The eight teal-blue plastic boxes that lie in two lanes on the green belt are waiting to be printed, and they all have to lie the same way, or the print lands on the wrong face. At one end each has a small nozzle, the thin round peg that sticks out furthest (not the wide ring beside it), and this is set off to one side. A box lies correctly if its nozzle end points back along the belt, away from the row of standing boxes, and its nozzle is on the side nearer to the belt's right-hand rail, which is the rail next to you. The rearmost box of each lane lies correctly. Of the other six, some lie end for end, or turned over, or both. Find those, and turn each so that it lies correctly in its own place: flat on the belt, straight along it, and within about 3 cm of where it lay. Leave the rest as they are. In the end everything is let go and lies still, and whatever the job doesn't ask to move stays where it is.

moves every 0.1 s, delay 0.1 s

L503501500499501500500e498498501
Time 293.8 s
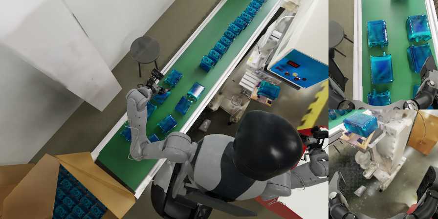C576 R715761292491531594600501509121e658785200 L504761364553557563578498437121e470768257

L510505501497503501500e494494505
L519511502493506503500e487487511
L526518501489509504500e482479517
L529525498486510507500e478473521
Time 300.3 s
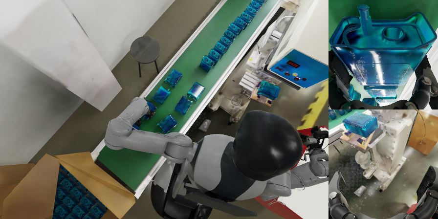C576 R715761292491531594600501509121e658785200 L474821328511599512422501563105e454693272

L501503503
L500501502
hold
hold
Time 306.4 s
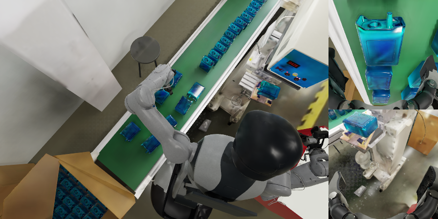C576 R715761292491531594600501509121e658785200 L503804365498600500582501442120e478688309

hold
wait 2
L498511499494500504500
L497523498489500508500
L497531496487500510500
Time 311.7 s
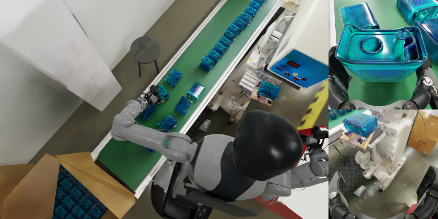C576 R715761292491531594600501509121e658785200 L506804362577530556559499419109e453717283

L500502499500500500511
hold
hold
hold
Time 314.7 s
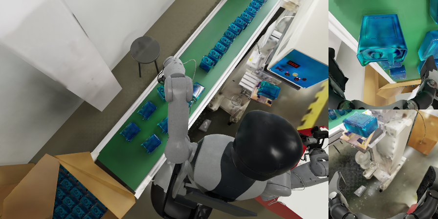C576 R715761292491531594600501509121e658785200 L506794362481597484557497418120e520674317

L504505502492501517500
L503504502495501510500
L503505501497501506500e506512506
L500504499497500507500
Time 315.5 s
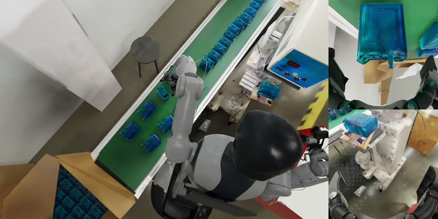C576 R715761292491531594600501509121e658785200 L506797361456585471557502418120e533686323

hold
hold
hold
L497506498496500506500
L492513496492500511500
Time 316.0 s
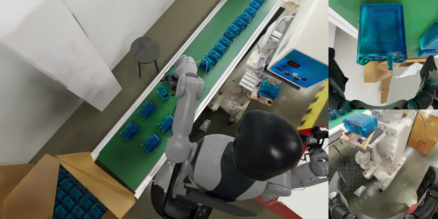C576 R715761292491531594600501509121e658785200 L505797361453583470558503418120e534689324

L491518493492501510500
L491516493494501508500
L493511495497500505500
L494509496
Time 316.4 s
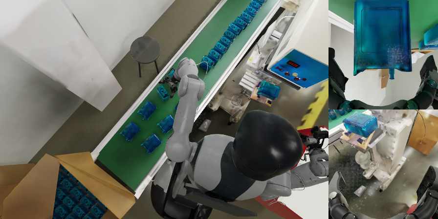C576 R715761292491531594600501509121e658785200 L501803359443573463557502418120e537699327

L497504498499500501460
L498501498499500501460e505503500
L500500500500500500460
L500500500500500500460
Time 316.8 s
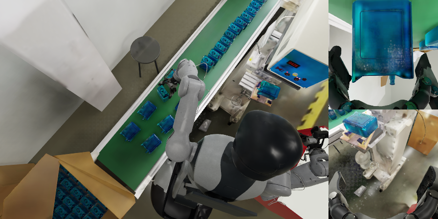C576 R715761292491531594600501509121e658785200 L500804358442572462557503418106e537701327

L500501499500500500460
L500501499500500500460
L498490499501500497490
L497480499502500494490
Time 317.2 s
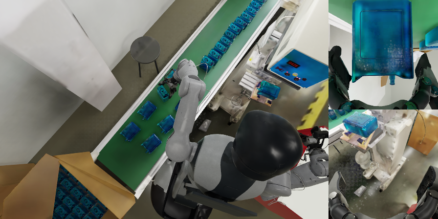C576 R715761292491531594600501509121e658785200 L500804358443573462557502418106e537699327

L493480501506498489490
L491487501509496485490
L489493498511495484490
L491496498512494484490
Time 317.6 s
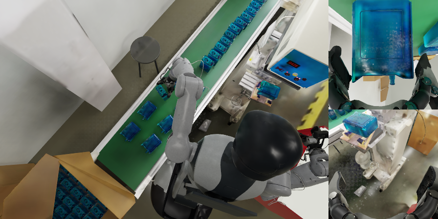C576 R715761292491531594600501509121e658785200 L499800358457585469559500419106e531687324

L492499497512494485490
L493501498513494486490
L494503497513494486490
L495504496513494486490e462483485
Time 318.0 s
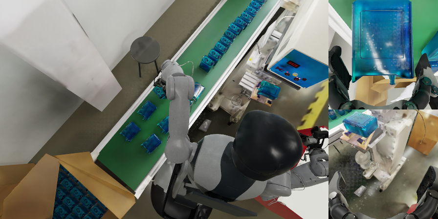C576 R715761292491531594600501509121e658785200 L497801358479596483565501424106e519677319

L496505496513493486490e460486484
L498505496513493486490
L498506496514494487490
L498507495514495486490
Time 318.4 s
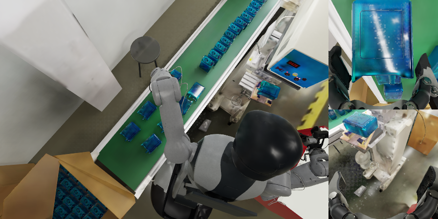C576 R715761292491531594600501509121e658785200 L496804359499600502571502430106e505672313

L498507495513495486490
L498508495514495487490
L499509496514495487490
L500510494514495486490
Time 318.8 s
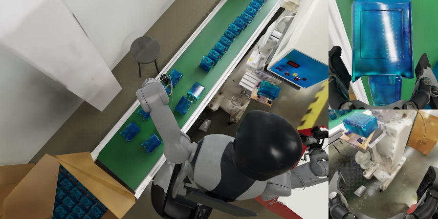C576 R715761292491531594600501509121e658785200 L496807358517596524576503435106e491672307

L499511496515496486490
L500512494514496486490
L499513495513497487490
L500512496512497489490
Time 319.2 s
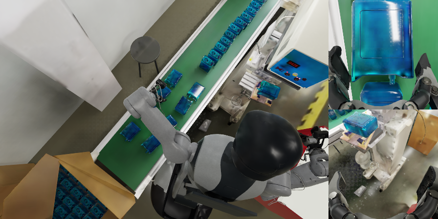C576 R715761292491531594600501509121e658785200 L497811358534583545579501438106e478680303

L498510497508497493490
L499508497505499495490e484517493
L499507500504500497490e487514494
L498507500503499498490
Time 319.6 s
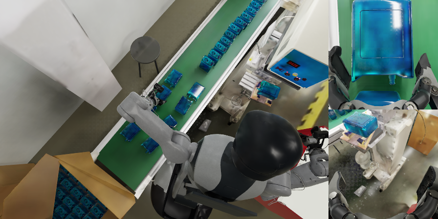C576 R715761292491531594600501509121e658785200 L498814357540574554580500440106e470688301

L499505501502499498490
L500505500502499498490
L500504500502500498490
L500505500502500498490
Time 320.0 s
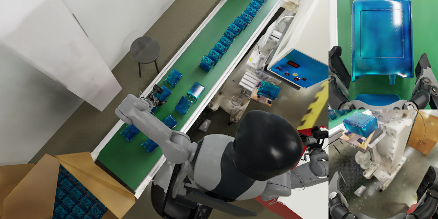C576 R715761292491531594600501509121e658785200 L498816357542571557580500440106e467692300

L500503501
hold
hold
hold
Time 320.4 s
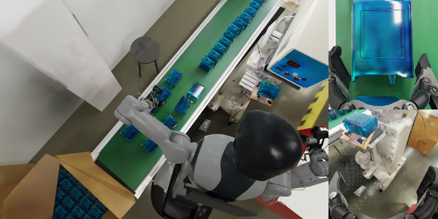C576 R715761292491531594600501509121e658785200 L498817358543570558580500440106e465694299

hold
L499501500
L499503500
L500502500500500500516
L500502500500500500516
L500501499500500500513
hold
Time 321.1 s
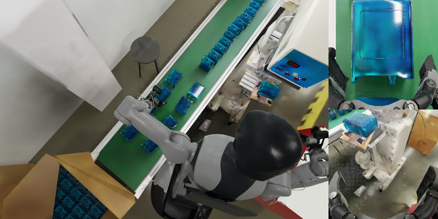C576 R715761292491531594600501509121e658785200 L498818358543569558580500441119e465695299

hold
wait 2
L495492493499500501500
L489483486
L500477483496501502500
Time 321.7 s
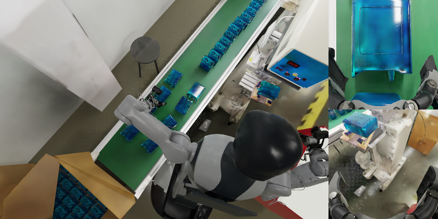C576 R715761292491531594600501509121e658785200 L496816356543570558580500441120e467692299

L512476482493503503500
L527482489493503504500
L532492494493501505500
L539494496493502503500
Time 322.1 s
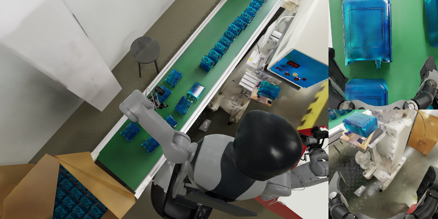C576 R715761292491531594600501509121e658785200 L502809349540577550579499439120e475680301

L526495499496502502500
L526496499496501503500
L531498496493499506500
L540496494491500506500
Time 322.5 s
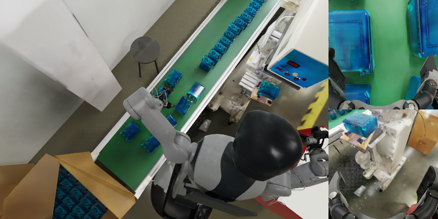C576 R715761292491531594600501509121e658785200 L513808348535583543579498439120e480676302

L527497496494501503500
L526498496494500505500
L529501493490497508500
L534499493491499507500
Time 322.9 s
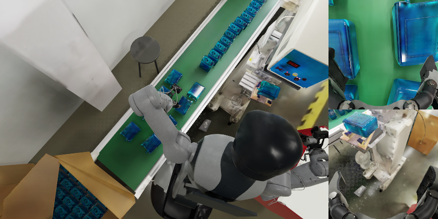C576 R715761292491531594600501509121e658785200 L523808345526590534581498442120e487673305

L528500494491500507500
L524501494491499507500
L520500498493499506500
L516501497494499504500e512502508
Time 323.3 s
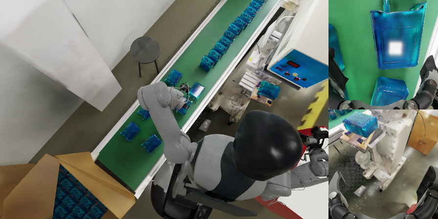C576 R715761292491531594600501509121e658785200 L533808342516596522583499444120e495671309

L509501499497499502500e505503504
L507502499497499503500
L506503499496499504500
L508503499496499503500
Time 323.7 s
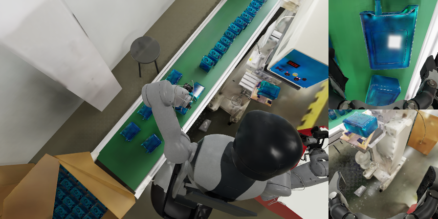C576 R715761292491531594600501509121e658785200 L537809341510598516584500445120e499672311

L506502499497499503500
L505502499497499503500
L505502500497499502500
L505502500497499502500
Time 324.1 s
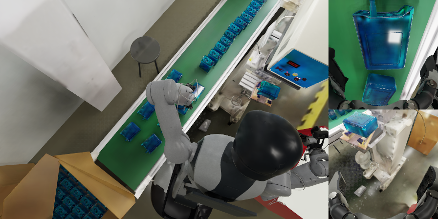C576 R715761292491531594600501509121e658785200 L539809340506599511585501447120e503673313

L505502499498499502500
L503502500
hold
hold
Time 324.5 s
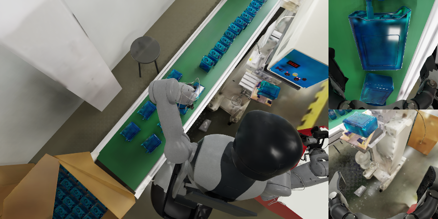C576 R715761292491531594600501509121e658785200 L540810340504600509585501448120e505674315

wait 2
L501515501496499502500
L501530501493498504500
L500523500496499503500
L500516499498500501500
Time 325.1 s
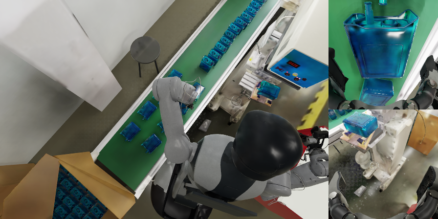C576 R715761292491531594600501509121e658785200 L540817340501600504586502449120e509679319

L501516501498500501500
L501516500
L501512499
L500506500499500500460
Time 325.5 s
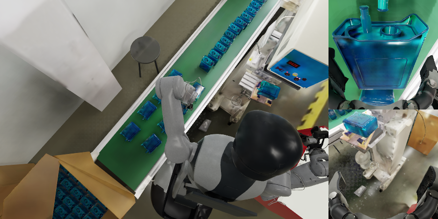C576 R715761292491531594600501509121e658785200 L540822340499600502586502449120e511683322

L500502500500500500460
L501500500500500500460
L500500500
L500500500
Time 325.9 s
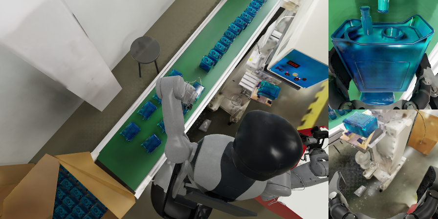C576 R715761292491531594600501509121e658785200 L540823340499600501586502449106e512684323

hold
L500500500500500500514
hold
L500500500500500500496
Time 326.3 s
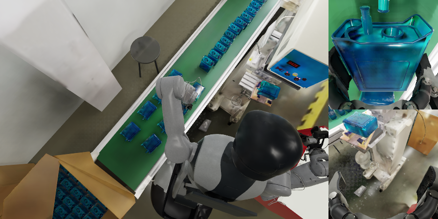C576 R715761292491531594600501509121e658785200 L540823340498600501586502449112e512684323

L500500500500500500489
L500500500500500500492
hold
hold
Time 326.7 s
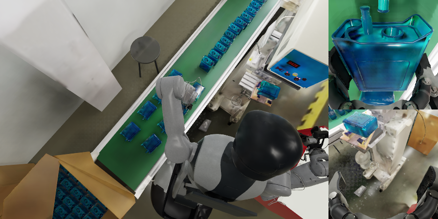C576 R715761292491531594600501509121e658785200 L540823340498600501586502449106e511684322

L500490499500500500460
L499480499500500500460
L495467495501507500460
L491459491501513500460
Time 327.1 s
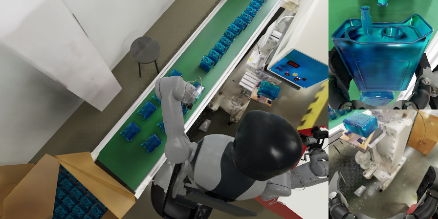C576 R715761292491531594600501509121e658785200 L539818339498600501585502447105e511680320

L494473495500532500460
L498490501501549500490
L497499501501554501490
L498500500500554501490
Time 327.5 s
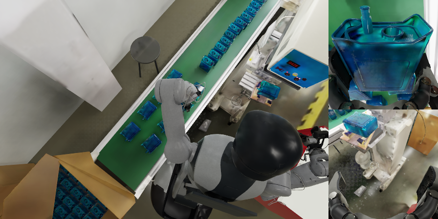C576 R715761292491531594600501509121e658785200 L539809338500600502545502411105e512671314

L498500500501554501490
L499499502501554501490e501499499
L499499500500554501490e497500500
L502500500500554500490
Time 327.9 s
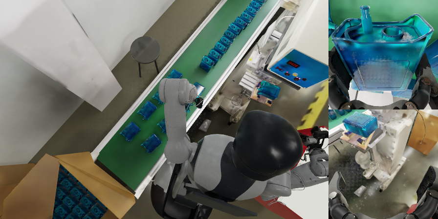C576 R715761292491531594600501509121e658785200 L539809338500600503464503407105e515670314

L501500500500554500490
L500500499500554501490
L499500498500554501490
L500500499500554501490
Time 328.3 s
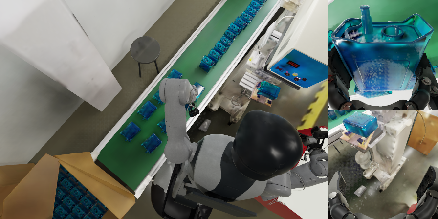C576 R715761292491531594600501509121e658785200 L540809338502600502407503463105e516670314

L499500500500554501490
L498500499500554501490
L498510499500536501490
L498518499499518502490
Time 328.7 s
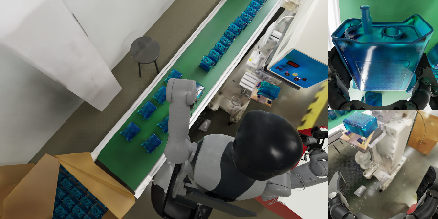C576 R715761292491531594600501509121e658785200 L541810336503600501407502537105e522669313

L499520499498511501490
L500513500499507500490
L500510500500506500490
L500510500500506500490
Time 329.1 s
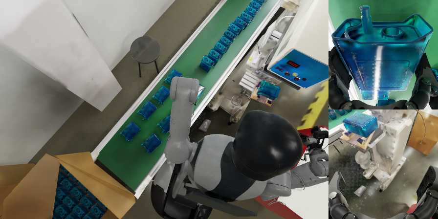C576 R715761292491531594600501509121e658785200 L541816336502600500414502552105e526673316

L500510500499506501490
L499508500499505501490
L500506500500504500490
L500506500
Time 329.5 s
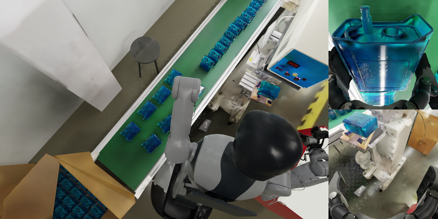C576 R715761292491531594600501509121e658785200 L541819336501600499419501558105e528676318

L500506500
L500505500
L500505500
L500503500
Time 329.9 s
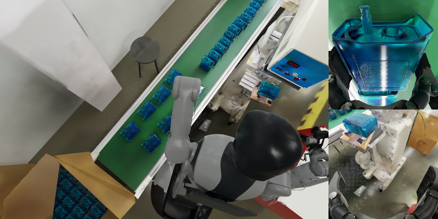C576 R715761292491531594600501509121e658785200 L541821336501600499419502559105e528678319

hold
hold
hold
L500502500
L500504500
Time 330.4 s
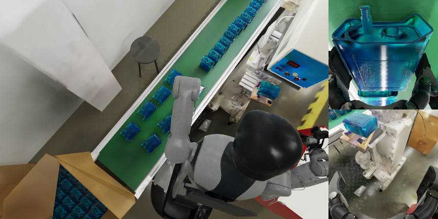C576 R715761292491531594600501509121e658785200 L540822336501600499419502559105e529678319

L500503500499500500517
L501502500500500500517
L501501500500500500514
hold
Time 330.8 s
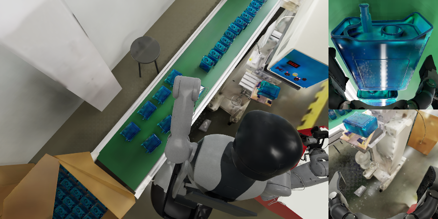C576 R715761292491531594600501509121e658785200 L541823336501600499419501559119e529679320

hold
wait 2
L500492500
L500484500
L500474502499500501500
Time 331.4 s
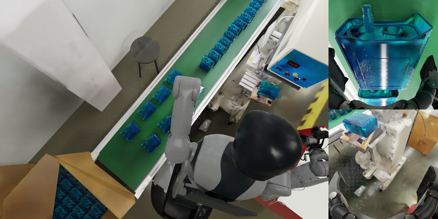C576 R715761292491531594600501509121e658785200 L541821336501600498419502559120e529678319

L500469501497500502500
L501480503
L500493503
hold
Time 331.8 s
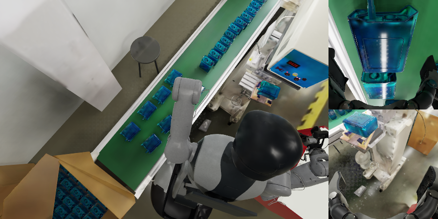C576 R715761292491531594600501509121e658785200 L541813336499600496419502559120e527671315

hold
L519493519507499495500e492497499
L554476553521496486500e478495497
L564466563524496482500e474494497
L537477533512498489500e485497498
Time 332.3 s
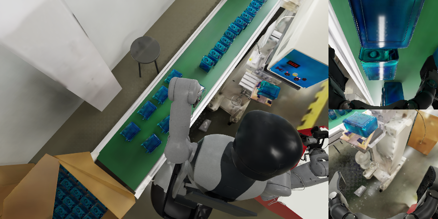C576 R715761292491531594600501509121e658785200 L554807349510599514418501557120e524670314

L509493508503499497500
hold
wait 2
L500514502504500497500
L500529504508501495500
